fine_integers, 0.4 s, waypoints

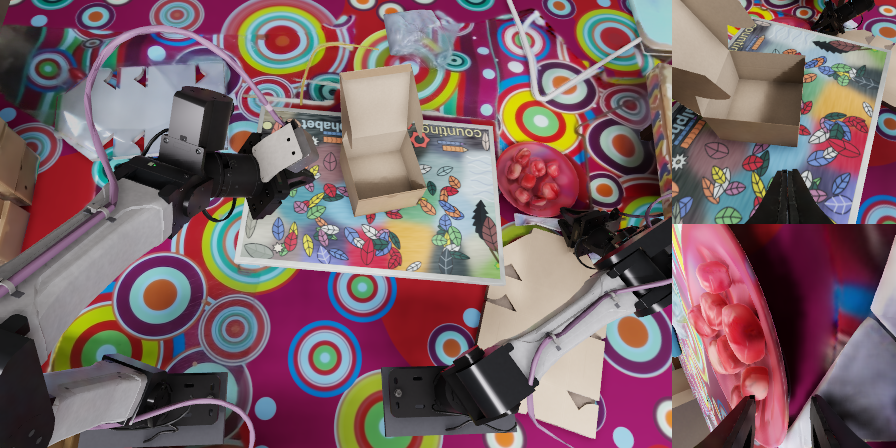R 379 -616 31, 77 24 -60, -58 -16 -80, 28. L 298 -1 376, 26 -80 -54, -95 -31 1, 0. Camera 1 1 944, 37 -7 -93, -3 -100 7
37850,-61641,3067,-18381,13806,-6736,2781,29843,-101,37591,19021,-13781,10310,0

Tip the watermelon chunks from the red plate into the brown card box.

38713,-60940,2643,-18450,13919,-6558,2800,29841,-103,37597,19016,-13781,10311,0
